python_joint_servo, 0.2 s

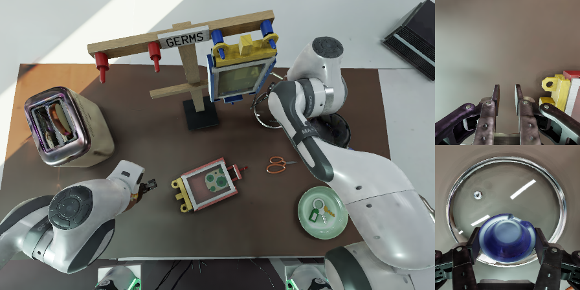R joints 15 46 -8 -64 6 109 49, 740 -256 51, -2 0 -100, -65 -76 1, 64. L joints -45 -15 20 -144 6 131 -49, 412 247 93, 0 0 -100, 38 -92 0, 24. Camera 470 4 763, 15 -2 -99, 0 -100 2
right.servo_j([0.267, 0.811, -0.148, -1.113, 0.110, 1.896, 0.857])
right.gripper.move(0.064)
left.servo_j([-0.791, -0.255, 0.349, -2.509, 0.108, 2.285, -0.852])
left.gripper.move(0.024)

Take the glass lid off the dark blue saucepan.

right.servo_j([0.279, 0.791, -0.156, -1.155, 0.106, 1.935, 0.886])
right.gripper.move(0.024)
